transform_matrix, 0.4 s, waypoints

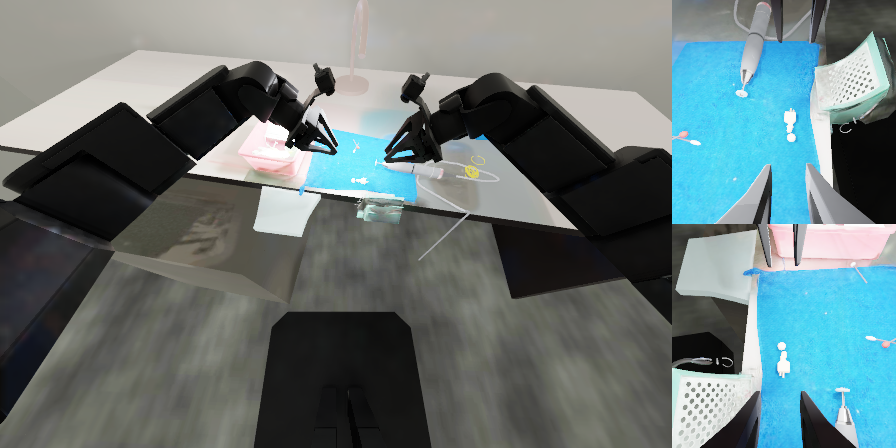R 554 -93 101, 12 72 -68, 99 -17 0, 25. L 577 33 101, -7 -76 -65, -100 10 0, 21. Base. Camera 219 25 376, 50 0 -86, 0 -100 0
right matrix: 0.118 0.986 0.120 0.554 0.670 -0.168 0.723 -0.093 0.733 -0.004 -0.680 0.101; gripper: 0.025
left matrix: -0.063 -0.995 -0.073 0.577 -0.644 0.096 -0.759 0.033 0.762 -0.001 -0.647 0.101; gripper: 0.021
base: 0.000 0.000 0.000

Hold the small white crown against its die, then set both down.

right matrix: 0.116 0.986 0.123 0.555 0.670 -0.169 0.722 -0.094 0.733 -0.002 -0.680 0.101; gripper: 0.026
left matrix: -0.065 -0.995 -0.078 0.575 -0.643 0.101 -0.759 0.031 0.763 0.001 -0.646 0.100; gripper: 0.022
